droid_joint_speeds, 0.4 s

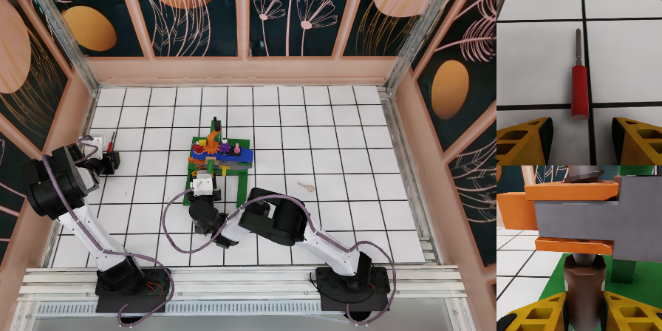R joints 71 141 71 68 65 3, 314 124 81, 100 9 -2, 9 -100 -2, 22. L joints 30 115 45 29 25 19, 418 465 13, 81 -3 -59, -2 -100 2, 41. Camera -167 -5 967, 49 -1 -87, -1 -100 1

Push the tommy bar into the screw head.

[0.01, 0.00, -0.01, 0.00, -0.01, 0.00, 1.00, -0.02, 0.09, 0.08, 0.01, -0.01, -0.02, 0.55]
